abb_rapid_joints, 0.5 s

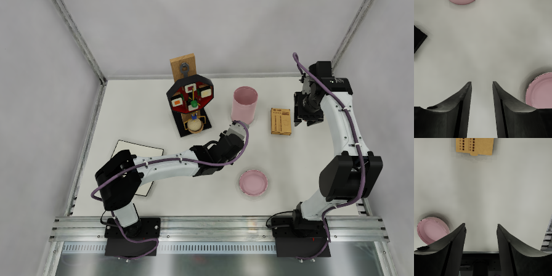R joints -3 93 92 -69 -1 -1, 330 -316 215, 35 -2 -94, -3 -100 1, 37. L joints -63 99 66 -10 -28 -15, 265 -56 134, 70 -37 -61, -52 -85 -10, 26. Camera -160 2 970, 49 3 -87, 0 -100 -3
T_ROB_R: MoveAbsJ [-2.8,93.1,92.4,-69.5,-0.9,-1.0], vmax, fine, tool0;
T_ROB_R: g_MoveTo 37.0;
T_ROB_L: MoveAbsJ [-62.8,99.3,66.4,-9.8,-28.1,-15.5], vmax, fine, tool0;
T_ROB_L: g_MoveTo 26.1;

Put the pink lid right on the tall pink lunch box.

T_ROB_R: g_MoveTo 37.5;
T_ROB_L: MoveAbsJ [-61.6,117.3,94.5,-43.7,-0.7,-21.9], vmax, fine, tool0;
T_ROB_L: g_MoveTo 25.7;
